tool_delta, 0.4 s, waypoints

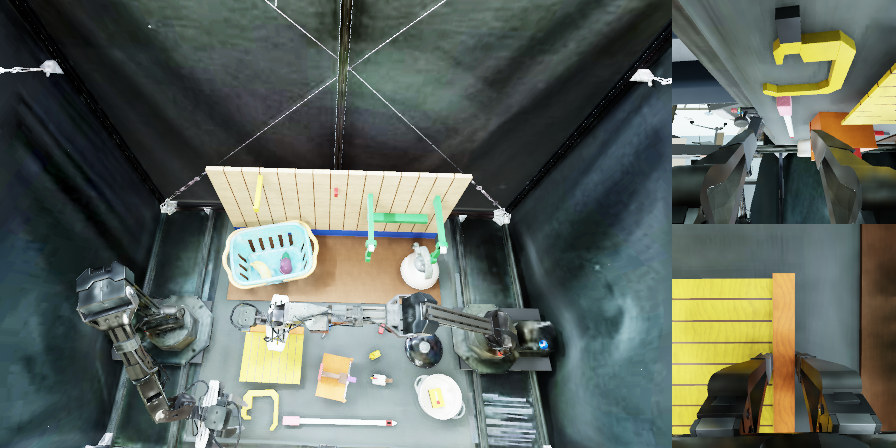R -158 1174 223, -33 94 2, 5 0 100, 20. L -218 1136 -9, 74 66 -8, 11 0 99, 44. Camera 1228, 2 90 44, 100 -2 0

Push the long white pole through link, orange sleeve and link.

R481499452501490547480 L500500500500500500501
